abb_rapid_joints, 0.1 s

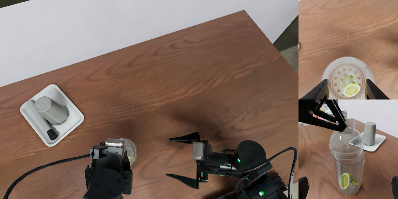R joints 6 29 12 5 -55 -10, 195 -97 216, 49 86 -14, 87 -49 0, 90. L joints -48 63 54 -34 -15 -14, 253 40 237, 68 -34 -65, -45 -89 1, 40. Camera 155 -14 760, 38 -14 -91, -37 -93 0
T_ROB_R: MoveAbsJ [5.5,29.5,11.6,4.7,-55.0,-10.5], vmax, fine, tool0;
T_ROB_R: g_MoveTo 90.2;
T_ROB_L: MoveAbsJ [-48.2,63.0,54.3,-33.6,-15.2,-14.4], vmax, fine, tool0;
T_ROB_L: g_MoveTo 39.8;

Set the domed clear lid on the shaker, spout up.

T_ROB_R: MoveAbsJ [5.5,29.5,11.6,4.8,-55.0,-10.5], vmax, fine, tool0;
T_ROB_R: g_MoveTo 90.7;
T_ROB_L: MoveAbsJ [-48.1,63.7,53.9,-32.2,-14.8,-14.1], vmax, fine, tool0;
T_ROB_L: g_MoveTo 33.8;
